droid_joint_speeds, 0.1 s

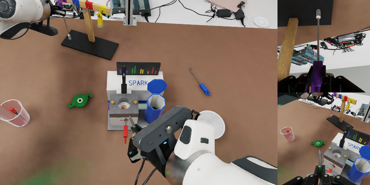R joints 23 -37 52 -152 -4 165 46, 184 -22 339, 60 45 -67, 60 -80 0, 10. L joints -18 34 10 -102 43 192 142, 786 324 221, 74 -21 -64, 31 95 5, 21. Camera 12 5 848, 49 -5 -87, 1 -100 7

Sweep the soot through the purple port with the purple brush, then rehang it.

[0.00, 0.00, 0.00, 0.00, 0.00, 0.00, 0.00, 1.00, 0.04, 0.00, -0.05, 0.00, 0.00, 0.00, 0.01, 0.95]
